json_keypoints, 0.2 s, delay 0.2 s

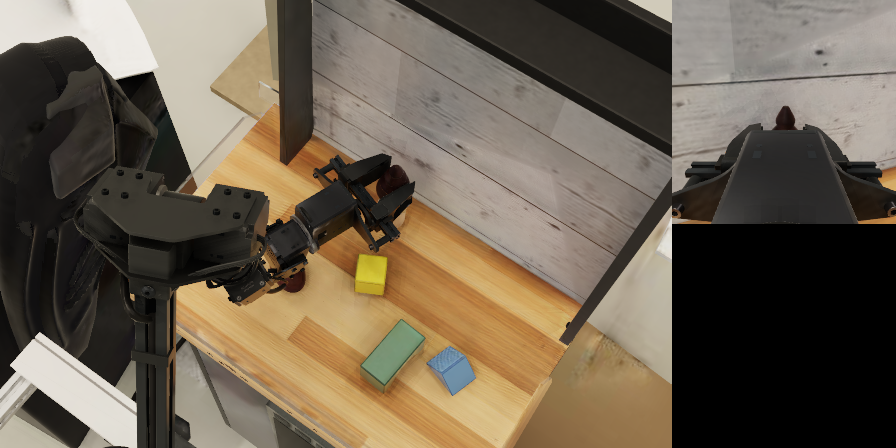R 374 43 83, 94 -34 -3, -34 -94 1, 31. Camera 14 -150 853, 35 25 -90, 58 -82 0
{"arm": {"points": [260.9, 84.0, 86.4, 382.4, 66.8, 82.4, 364.7, 18.6, 83.0]}}

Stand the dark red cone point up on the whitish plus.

{"arm": {"points": [262.3, 85.2, 82.7, 386.0, 73.9, 79.1, 363.7, 13.4, 79.4]}}
